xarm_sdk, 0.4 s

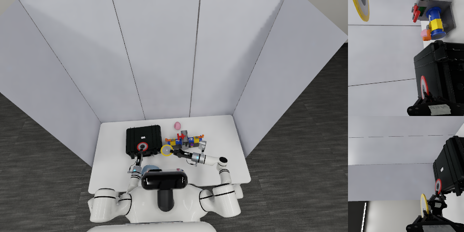R 336 -27 283, 29 96 0, 1 0 -100, 3. L 401 189 173, 98 -10 -18, -18 2 -98, 3. Camera -125 -44 1376, 56 -1 -83, -4 -100 -2
right.set_servo_cartesian([336.3, -26.7, 283.0, -89.9, -0.3, -16.7])
right.set_gripper_position(41)
left.set_servo_cartesian([400.9, 188.5, 172.6, -100.5, 0.2, -96.1])
left.set_gripper_position(41)

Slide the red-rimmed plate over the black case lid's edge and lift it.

right.set_servo_cartesian([336.3, -26.6, 283.3, -89.8, -0.4, -16.6])
right.set_gripper_position(0)
left.set_servo_cartesian([408.5, 175.8, 197.8, -96.3, -0.3, -100.8])
left.set_gripper_position(0)
